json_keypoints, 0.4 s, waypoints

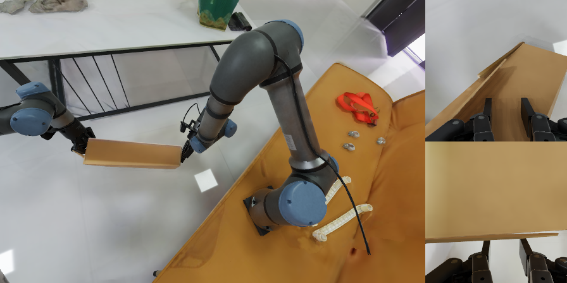R 373 -195 167, -41 67 -62, 65 -26 -71, 33. L 542 158 200, -40 -18 -90, 87 -37 -32, 33. Camera 109 -41 1002, 31 -37 -88, -43 -88 22
{"right": {"points": [422.6, -275.0, 241.7, 355.9, -188.2, 185.8, 390.6, -202.2, 148.0]}, "left": {"points": [590.5, 178.7, 307.9, 565.4, 147.6, 191.7, 519.3, 167.4, 208.4]}}

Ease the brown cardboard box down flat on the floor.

{"right": {"points": [454.8, -311.4, 262.1, 394.0, -242.2, 180.6, 439.8, -252.9, 154.9]}, "left": {"points": [530.3, 168.0, 309.3, 540.6, 117.7, 197.7, 489.1, 130.8, 199.7]}}
